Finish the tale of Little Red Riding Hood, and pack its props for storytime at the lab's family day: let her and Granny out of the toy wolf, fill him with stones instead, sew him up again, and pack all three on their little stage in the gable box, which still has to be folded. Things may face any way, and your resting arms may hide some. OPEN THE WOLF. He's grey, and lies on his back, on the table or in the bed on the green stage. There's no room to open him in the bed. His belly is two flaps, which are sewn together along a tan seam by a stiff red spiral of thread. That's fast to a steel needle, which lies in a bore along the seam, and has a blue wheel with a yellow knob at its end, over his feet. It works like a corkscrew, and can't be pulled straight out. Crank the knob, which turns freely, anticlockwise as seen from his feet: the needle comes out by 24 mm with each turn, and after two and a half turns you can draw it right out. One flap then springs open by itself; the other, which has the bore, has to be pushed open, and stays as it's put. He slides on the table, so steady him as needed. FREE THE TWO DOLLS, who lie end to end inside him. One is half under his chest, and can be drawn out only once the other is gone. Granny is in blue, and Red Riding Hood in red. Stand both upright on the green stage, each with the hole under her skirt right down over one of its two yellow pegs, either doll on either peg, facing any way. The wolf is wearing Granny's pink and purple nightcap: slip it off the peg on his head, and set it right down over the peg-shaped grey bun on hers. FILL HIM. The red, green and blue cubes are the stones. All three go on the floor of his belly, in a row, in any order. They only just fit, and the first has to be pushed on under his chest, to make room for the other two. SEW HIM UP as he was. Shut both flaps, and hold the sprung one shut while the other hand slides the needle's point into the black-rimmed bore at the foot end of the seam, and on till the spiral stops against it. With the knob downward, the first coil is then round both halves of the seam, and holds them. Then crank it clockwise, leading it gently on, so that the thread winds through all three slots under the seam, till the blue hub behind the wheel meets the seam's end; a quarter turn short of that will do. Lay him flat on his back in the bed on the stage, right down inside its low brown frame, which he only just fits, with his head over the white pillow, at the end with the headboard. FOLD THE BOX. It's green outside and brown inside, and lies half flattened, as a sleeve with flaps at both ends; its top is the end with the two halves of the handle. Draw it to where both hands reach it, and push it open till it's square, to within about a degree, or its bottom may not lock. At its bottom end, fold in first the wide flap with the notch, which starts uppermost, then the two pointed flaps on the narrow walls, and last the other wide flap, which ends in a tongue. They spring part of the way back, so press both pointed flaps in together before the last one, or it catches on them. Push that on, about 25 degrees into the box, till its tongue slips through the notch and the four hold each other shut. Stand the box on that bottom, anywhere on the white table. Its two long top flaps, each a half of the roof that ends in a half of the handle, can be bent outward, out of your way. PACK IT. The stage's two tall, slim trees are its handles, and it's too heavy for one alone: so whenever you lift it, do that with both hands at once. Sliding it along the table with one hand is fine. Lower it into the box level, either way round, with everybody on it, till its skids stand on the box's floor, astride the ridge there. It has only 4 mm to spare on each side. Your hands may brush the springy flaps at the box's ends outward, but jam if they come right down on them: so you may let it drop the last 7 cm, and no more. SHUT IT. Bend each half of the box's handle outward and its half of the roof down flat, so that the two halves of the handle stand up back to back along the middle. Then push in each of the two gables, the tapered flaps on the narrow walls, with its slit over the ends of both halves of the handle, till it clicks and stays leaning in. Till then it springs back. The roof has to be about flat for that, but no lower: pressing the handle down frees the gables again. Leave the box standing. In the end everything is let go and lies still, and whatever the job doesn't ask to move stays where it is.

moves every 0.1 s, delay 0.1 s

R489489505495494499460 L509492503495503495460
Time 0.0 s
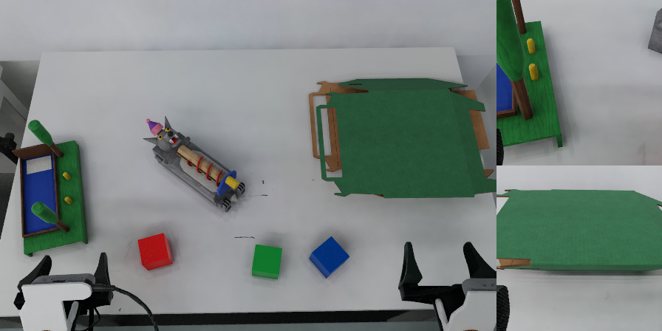C565 R578681300500523597600500500094 L429691298497540592600499504094

R478479509490487498460 L518483506490506491460
R470470514488484497460 L524474511488507488460
R469467517488484497476 L526464517491506486460
R476475514491488498489 L520470515494503489460
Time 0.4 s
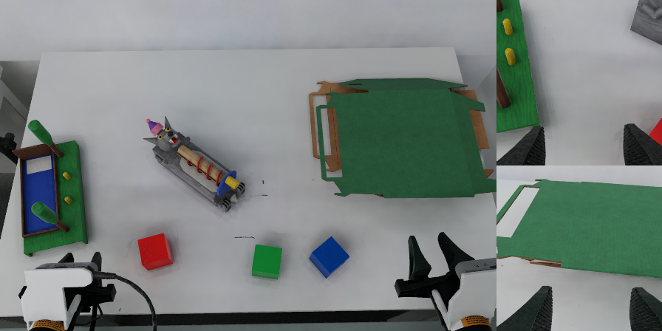C565 R571676303487534593599499514042 L433689299505553585600492500039

R476479516491490497500 L515473518494500489470
R473480519489489497500 L512475521492497489487
R475481520490490497500 L511476522493496489500
R472483520491490496500 L514477525493497489500
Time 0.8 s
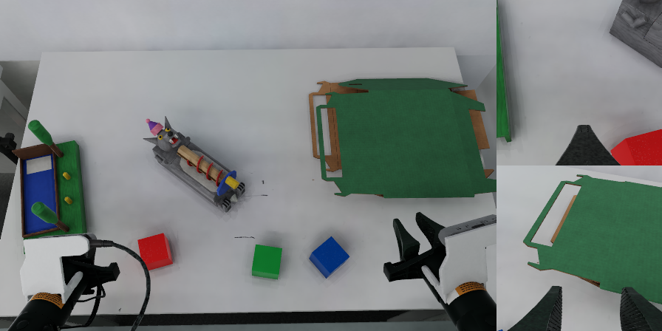C565 R562669308476546585596498528036 L437684304511562578598481502000

R469486521491489495500 L517480527492498489500
R468487519491489496500 L518481527492499490500
R467489519492490496500 L521484528492499490500
R464492518492489496500 L524486529492499490500
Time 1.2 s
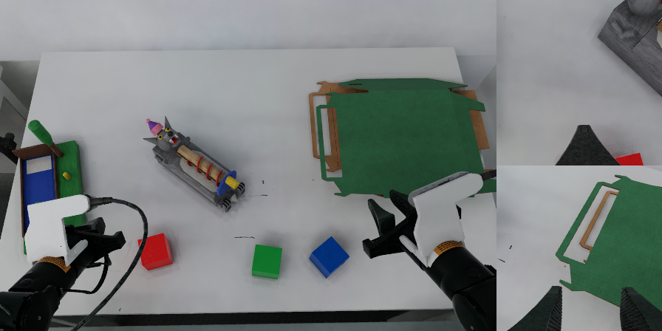C565 R552666315468557576591497540036 L441680311515570570596472508000

R461493517492489496500 L525488531491499490500
R461496515492489496500 L526491532491499490500
R460499513492489495500 L527494532491499490500
R460498511493488496500 L528496531491499490500
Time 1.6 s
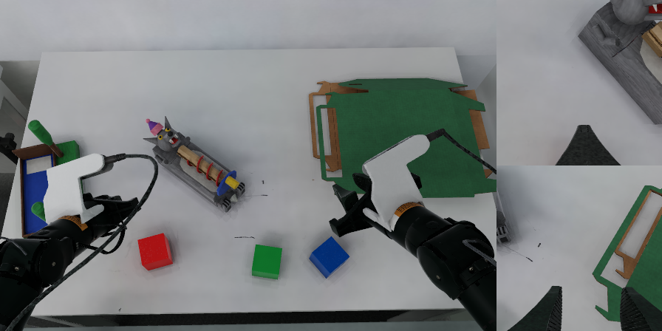C565 R539667322463568564585498552036 L448681321520578559593466515000

R473496507496492497500 L522493522495499492500
R473498504496492498500 L522495521495499493500
R469501504495492497500 L525499523494499493500
R463503505494490496500 L528501526492499492500
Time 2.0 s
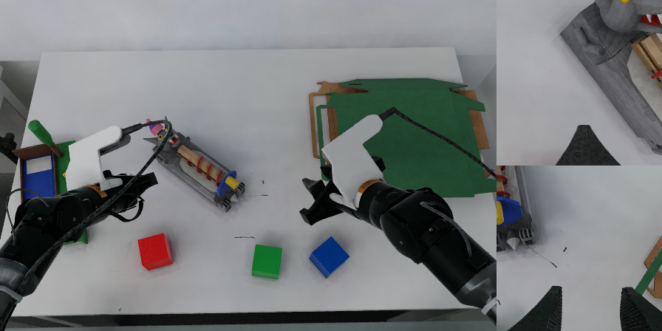C565 R527669326460574554579498561036 L454685329523583550590462521000

R474499502496493497500 L522496519495499493500
R475499499497493498500 L523498517495499494500
R471501498496492497500 L525501519495499494500
R467503498496491497500 L527503521494499493500
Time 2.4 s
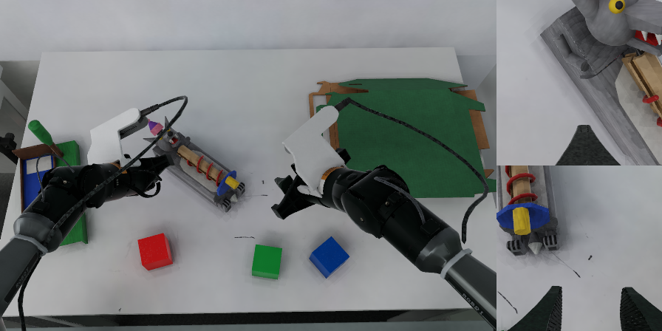C565 R517674328459579545573499568036 L460690337525587542588461527000

R475499497497493498500 L523498516495499494500
R480497496497494498500 L516489508499500495500
R483495495498495499500 L511483501501500496500
R485494494498495499500 L509480499502501496500
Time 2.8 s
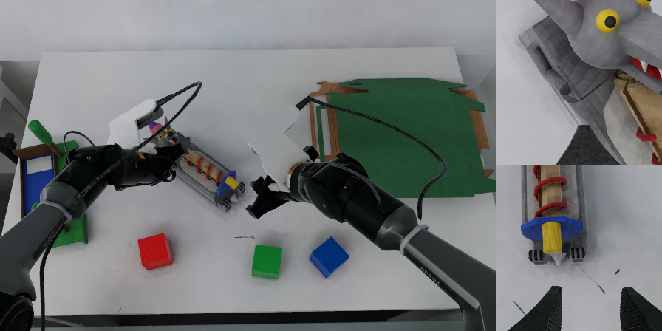C565 R507680329459583538567499574036 L464696342527589536587461532000

R488492494499496500500 L509480499503501496500
R491490494499497500500 L508480499503501496500
R493488494499497500500 L508480499503501497500
R494486494 L507480499503502497500
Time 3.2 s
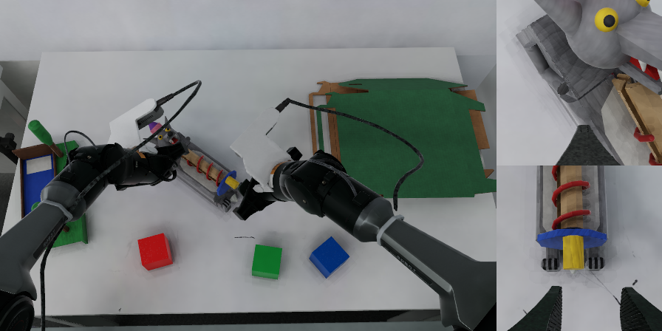C565 R502683329460585534564500577036 L465696342527589536586461532000

R495485494500498501500 L507480499503501497500
R496485494500498501500 L507480499503502497500
R496484494500498501500 L507480499503501497500
R499483494 L507480499503501497500
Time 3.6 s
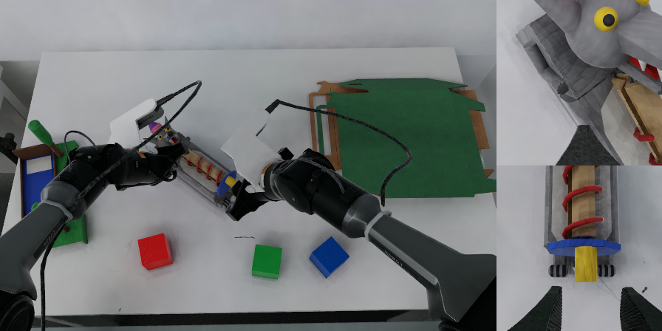C565 R499685329460586531563500578036 L465696342527589536586461532000

R501481494 L507480499503501497500
R503480494 L507480499503501497500
R503480494 L507480499503501497500
R503480494 L507480499503501497500
R503480494 L507480499503501497500
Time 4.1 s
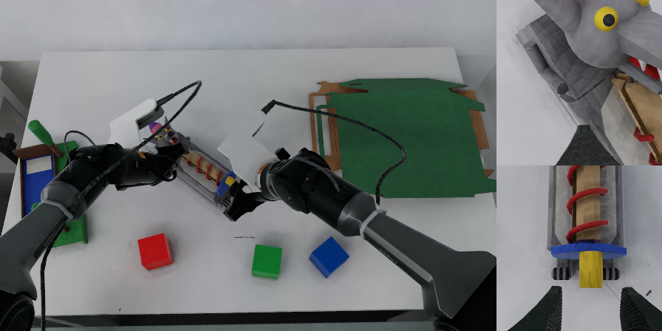C565 R498686329461587531562500578036 L465696342527589535586461532000

R503479494 L506482499503501497500
R503479494 L504486499502501498500
R503479494 L502492499
R504480494 L502495499
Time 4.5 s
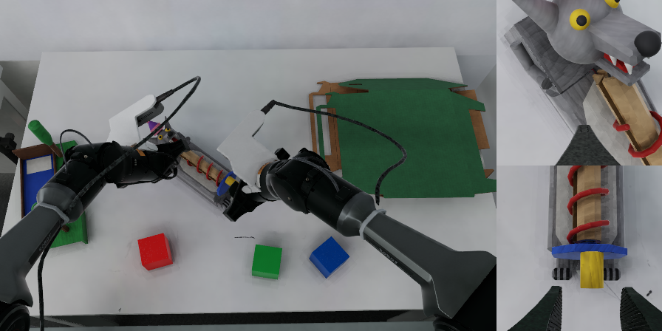C565 R498686329461587531562500579036 L466692342529588537586459531000

R504480494 L501496500
R504480494 L501496500
R504480494 L501496500
R504480494 L501496500
R504480494 L501496500
R503481496 L501496500
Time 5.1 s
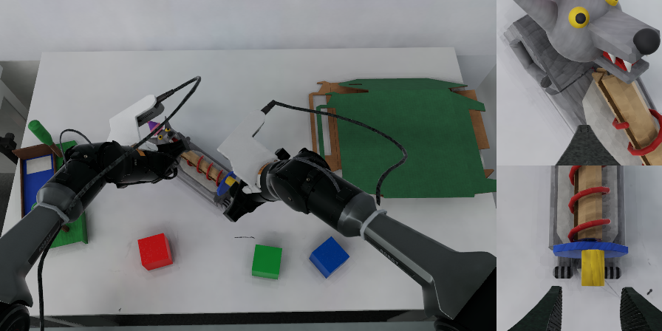C565 R498685328461587530562501579036 L466692341529588537586459531000

R502486498 L501497500
R501492499 L501497500
R501496499
R501496500
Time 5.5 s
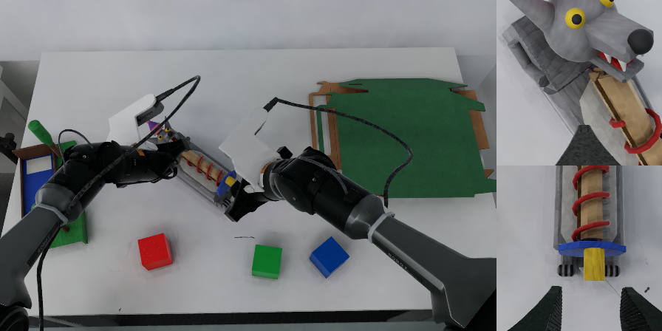C565 R499682328459586531561501579036 L467691341530588537586458531000

R501496500
R501496500
R501496500
R501496500
R500497500
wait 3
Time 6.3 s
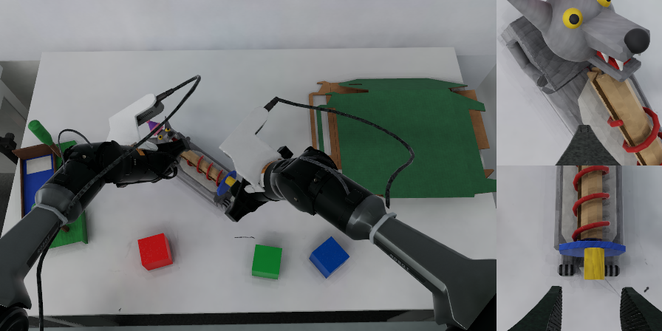C565 R499681328459586531561501579036 L467691341530588537586458530000

R498504503 L502505503
R496509505 L503510506
R494514506 L504514509
R492517508500500499500 L504517511501499501500
R492517509 L504517511
R492515508 L503515510
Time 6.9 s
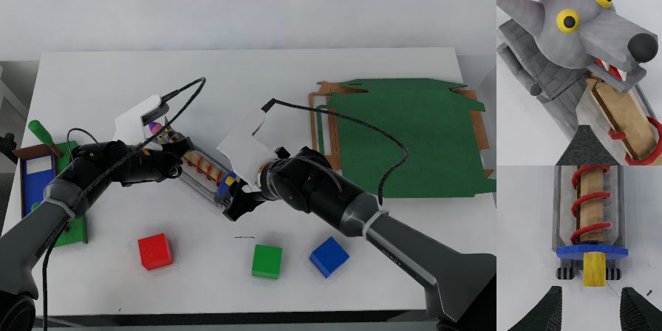C565 R498685329460587530562501579036 L468694343530588537586458530000

R492512507 L502513509
R494507505 L501509506
R494506505 L500505504
R494507505 L500503503
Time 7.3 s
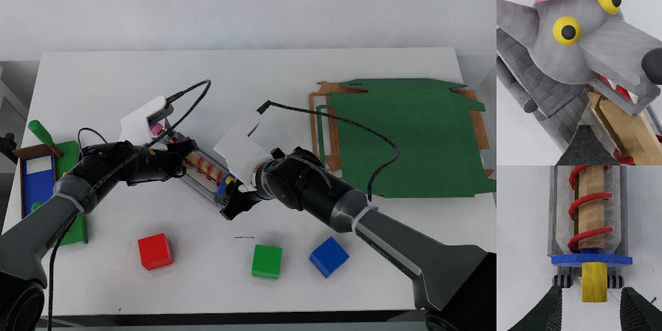C565 R496688330461587530562501579036 L469698345529588537586459530000

R494508505 L499502503
R494509505 L499502503
R495507504 L499502503
R496504504 L499502502
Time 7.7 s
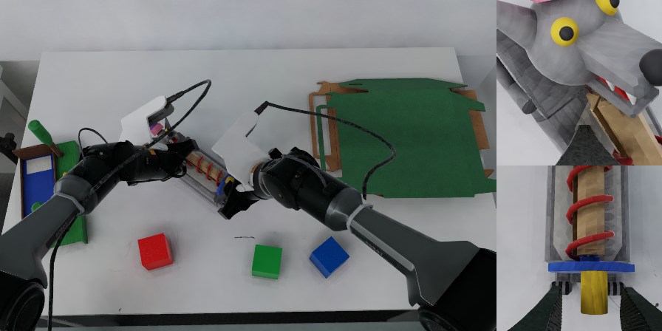C565 R495690331461587530562501579036 L469698345530588537586458530000

R497502503 L499503502
R497502502 L499503502
R497501502 L499503502
R497501502 L499503502
R497501502 L499503502
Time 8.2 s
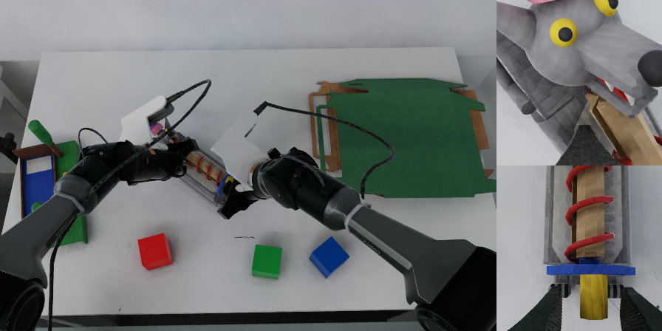C565 R495691331461587530562501579036 L469698345530588537586458530000

R497501502 L499502502
R497501502 L499502501
R497501501
hold
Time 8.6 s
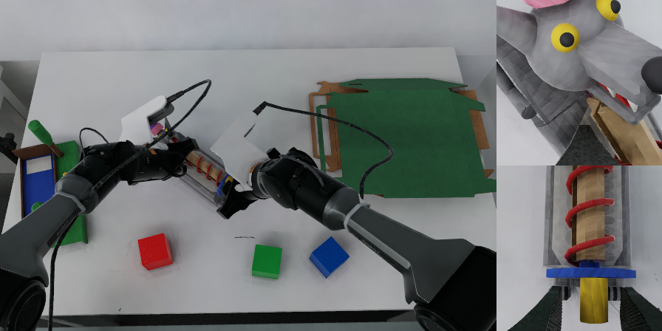C565 R495691332460587530562501579036 L469698346529588538586458530000

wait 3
L500501500
L500502500
L500503500
L500506498499500500500
L499509495497501501500
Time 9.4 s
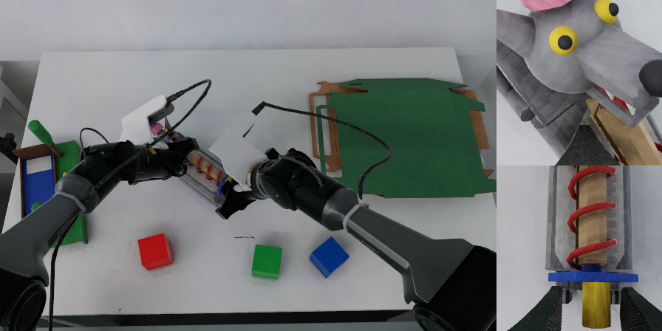C565 R494691332460586531561500579036 L469698346529587538586458530000

L498511492496501502500
L498514490495501502500
L498516489494501502500
L497516488493502502500
L497518487493502502500
L497521485492502503500
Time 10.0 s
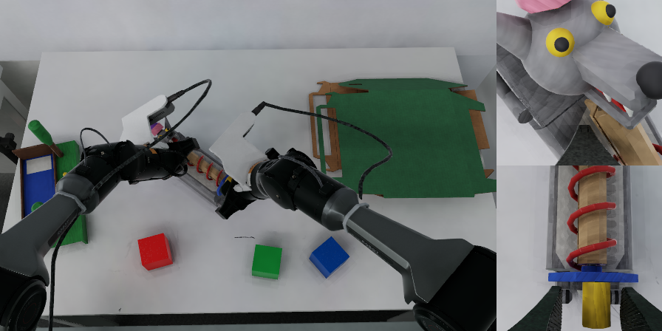C565 R494691332460586531561500579036 L470698346530587539586458529000

L497522484491502503500
L497521484491501502500
L497521484491501502500
L497521484491501503500
L497521484491501503500
L497521484491501502500
L497521484491501502500
L497521484491501502500
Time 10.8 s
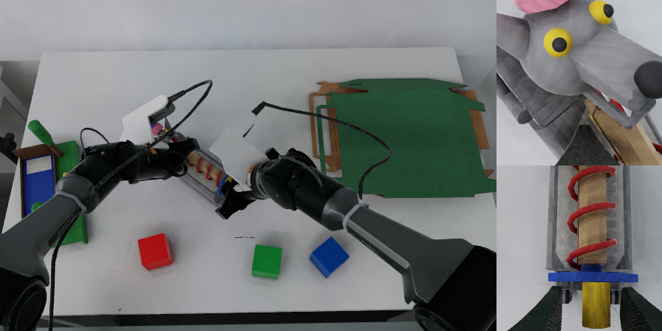C565 R494691332460586531561500579036 L470698346530587539586458529000

L497521484491501503500
R500500500499500500464 L497521484491501503500
R501500500499500500464 L497521484491501502500
R501500500499500500479 L497521484491501502500
R501500500500500500487 L497521484491501502500
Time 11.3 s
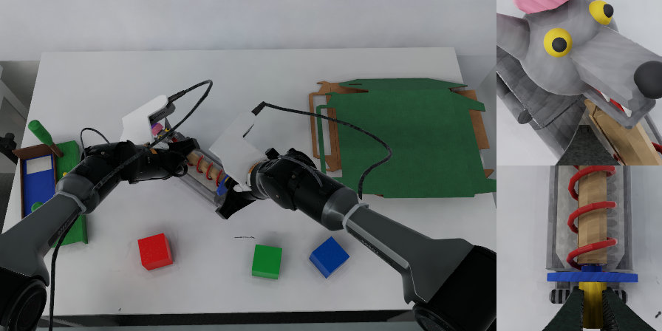C565 R494691332460586531561500579013 L470698346530587539586458529000

R501500500500500500487 L497521484491501502500
R501500501499500500487 L497521484491501502500
L497521484491501502500
L497521484491501502500
L497521484491501502500
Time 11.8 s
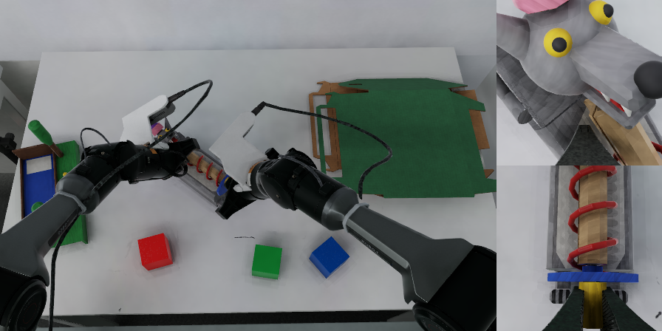C565 R494691332460586530561501579013 L470698346530587539586458529000

L497522484491501502500
L497521484491501502500
L497521484491501502500
L497521484491501502500
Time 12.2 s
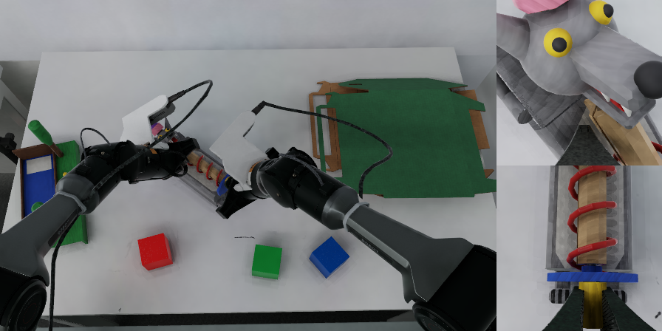C565 R494691332460586530561501579013 L470698346530587539586458529000

L497521484491501502500
L497521484491501502500
R498501496 L497521484491501502500
R496503492 L497521484491501502500
R494506488 L497521484491501502500
R493510485 L497521484491501502500
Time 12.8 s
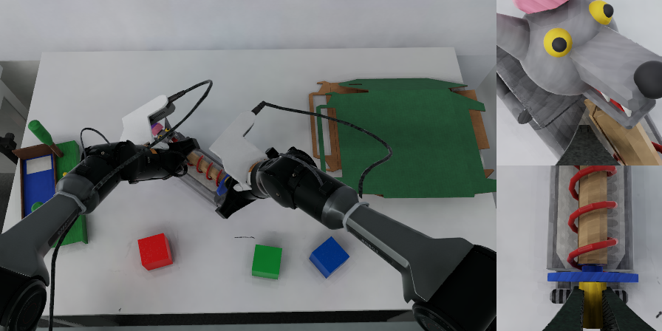C565 R494691331460587530562501579013 L470698346530587539586458529000

R495515486 L497521484491501502500
R495519485 L497521484491501502500
R498523488 L497521484491501502500
R502526493 L497521484491501502500
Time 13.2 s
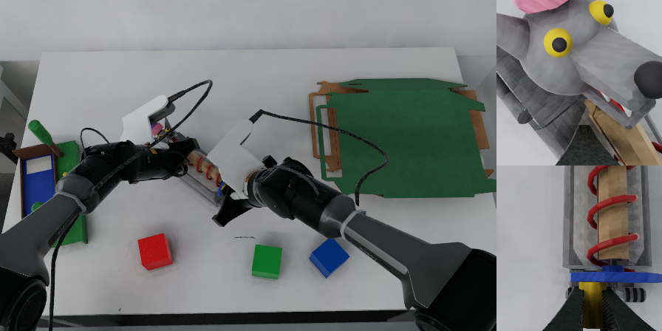C565 R492694328459586530562502579013 L470698346530587539586458529000

R506522500 L497521484491501502500
R508517504 L497521484491501502500
R511514507 L497521484491501502500
R514512509 L497521484491501503500
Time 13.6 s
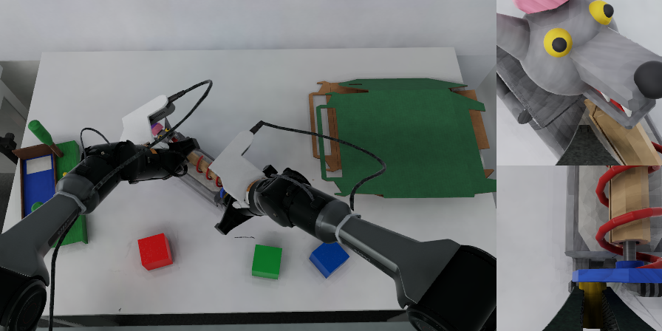C565 R494700328460587530561502579013 L470698346530587539586458529000

R515507511 L497521484491501502500
R515503511 L497521484491501502500
R514498510 L497521484491501503500
R514495509 L497521484491501502500
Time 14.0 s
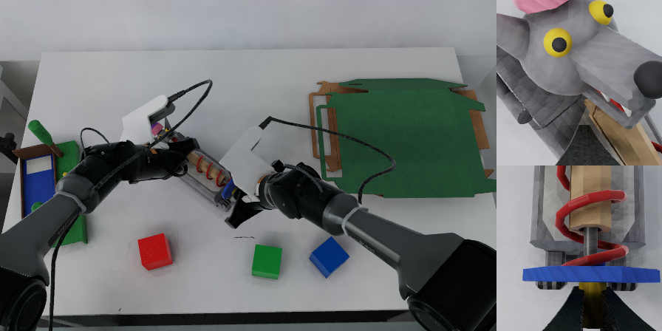C565 R497702331459587529561502579013 L470698346530587539586458529000

R514490507 L497521484491501502500
R512486505 L497521484491502503500
R509484501 L497521484491502503500
R506483498 L497521484491502503500
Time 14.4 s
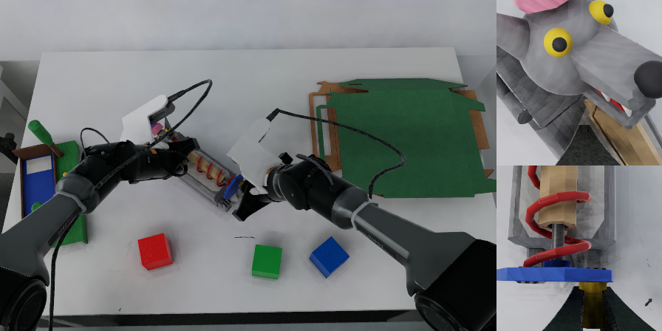C565 R501699333459586530561501579013 L470698346530587539586458529000

R502483494 L497521484491502503500
R500483491 L497521484491502502500
R497486487 L497521484491502502500
R494488484 L497521484491502503500
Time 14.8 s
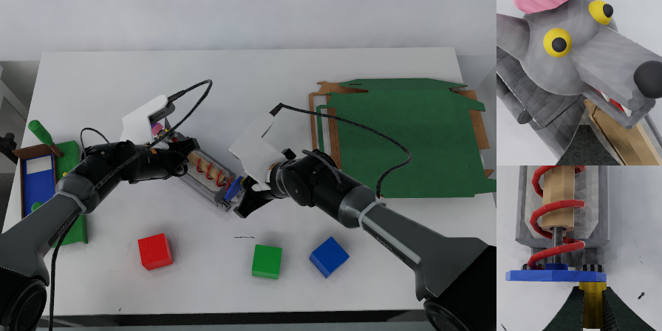C565 R501694333459586530561502579013 L470698346530587539586458529000

R493493482 L497522484491501503500
R492497481499500498490 L497521484491501502500
R492503479 L497521484491501502500
R491508478 L497521484491501503500
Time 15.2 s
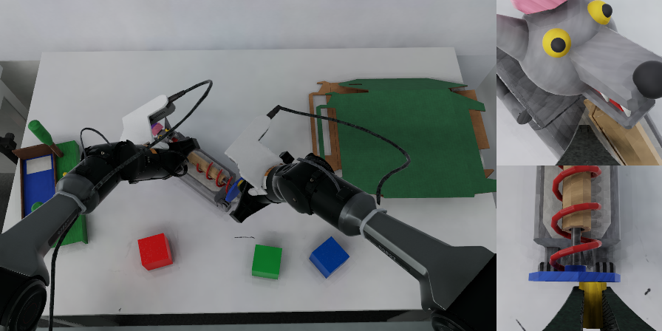C565 R500692330460586531562500578013 L470698346530587539586458529000

R491513478 L497521484491501503500
R492519478 L497521484491501502500
R494524480 L497521484491501502500
R496530481497498499490 L497522485491501502500
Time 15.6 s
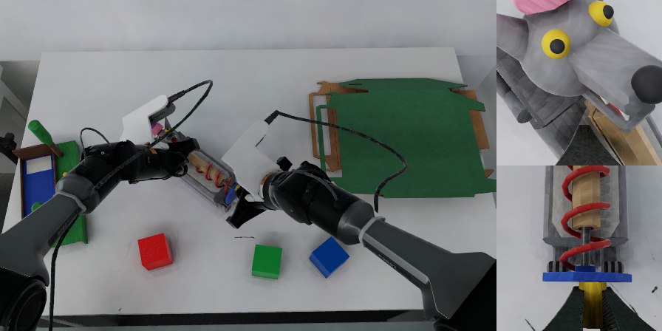C565 R499691328460585533563499578013 L470698346530587538586458529000

R500534484497497498490 L497522484491501502500
R502538486496497497490 L496521484491501502500
R506541489495497496490 L496521484491501503500
R509543491494498495490 L496522484491501503500
